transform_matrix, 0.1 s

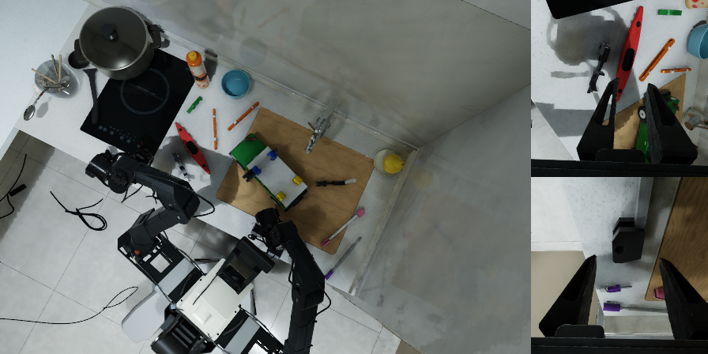R 271 -57 57, 5 -20 -98, 98 22 1, 54. L 184 466 212, 52 24 -82, 84 0 54, 22. Camera 237 8 1458, 12 10 -99, 65 -76 1
right matrix: -0.210 0.976 0.051 0.271 0.955 0.216 -0.204 -0.057 -0.210 0.006 -0.978 0.057; gripper: 0.054
left matrix: -0.126 0.842 0.524 0.184 0.971 -0.004 0.240 0.466 0.204 0.539 -0.817 0.212; gripper: 0.022

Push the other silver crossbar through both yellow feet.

right matrix: -0.216 0.975 0.054 0.272 0.954 0.223 -0.201 -0.058 -0.208 0.008 -0.978 0.051; gripper: 0.047
left matrix: -0.119 0.844 0.523 0.185 0.971 -0.011 0.238 0.464 0.207 0.536 -0.818 0.212; gripper: 0.023
